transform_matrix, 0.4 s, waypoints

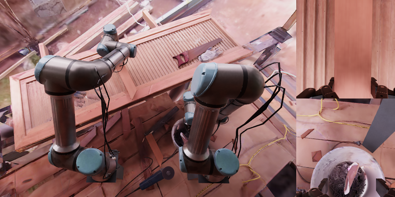R 281 -271 361, -28 -25 -93, -67 74 0, 88. L 710 269 533, -1 0 -100, -44 90 0, 63. Camera -109 33 1491, 48 2 -88, 0 -100 -2
right matrix: -0.689 -0.669 -0.279 0.281 -0.620 0.743 -0.252 -0.271 0.376 0.000 -0.927 0.361; gripper: 0.088
left matrix: -0.897 -0.443 -0.005 0.710 -0.443 0.897 -0.002 0.269 0.006 0.001 -1.000 0.533; gripper: 0.063

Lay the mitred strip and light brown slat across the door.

right matrix: -0.689 -0.669 -0.279 0.281 -0.620 0.743 -0.251 -0.271 0.376 0.001 -0.927 0.361
left matrix: -0.897 -0.442 -0.004 0.709 -0.442 0.897 -0.002 0.269 0.005 0.000 -1.000 0.525; gripper: 0.024
